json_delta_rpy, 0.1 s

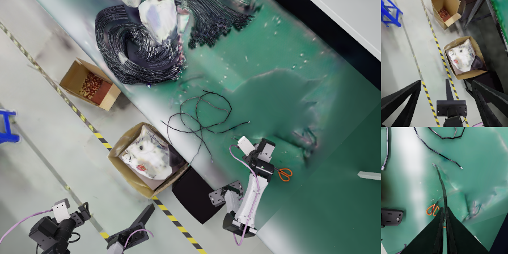R 179 -500 212, 23 -24 -94, 35 -89 31, 4. L 267 354 300, 45 -1 -89, 0 -100 1, 90. Camera 283 -208 1235, 12 -5 -99, -40 -92 0

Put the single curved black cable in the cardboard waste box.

{"right": {"position": {"x": 3.4, "y": 8.4, "z": 0.9}, "rotation": {"roll": 0.4, "pitch": -0.4, "yaw": 0.0}, "grip": 0.00}}
